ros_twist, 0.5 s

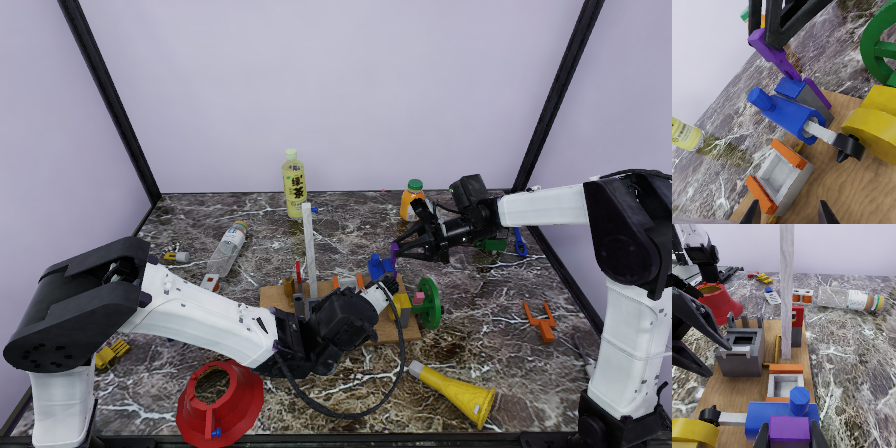R 346 -133 140, -11 96 -27, 99 11 -2, 22. L 247 -42 102, 85 -35 -39, -52 -64 -57, 34. Camera -171 -6 653, 76 1 -65, 0 -100 -1

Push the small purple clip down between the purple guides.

right_twist: {linear: {x: 0.001, y: 0.000, z: 0.000}, angular: {x: 0.00, y: -0.01, z: 0.01}}
right_gripper: {position: 0.010}
left_twist: {linear: {x: 0.000, y: 0.000, z: 0.000}, angular: {x: 0.00, y: 0.00, z: 0.00}}
left_gripper: {position: 0.034}
